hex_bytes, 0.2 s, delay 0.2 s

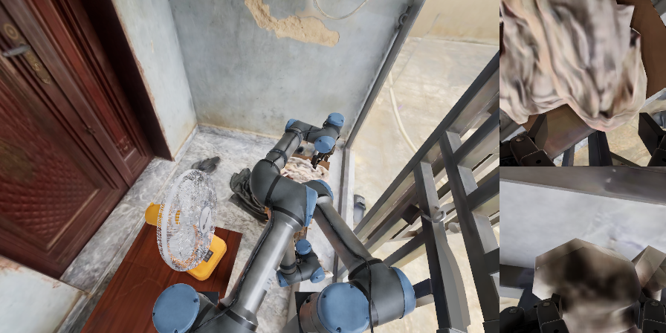R 371 1445 424, 34 94 -5, 11 1 99, 56. L 380 988 821, -1 100 -1, 80 1 60, 82. Camera 1153, 0 77 63, 100 0 0

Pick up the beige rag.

800800800800800800D018087F980E800800800100
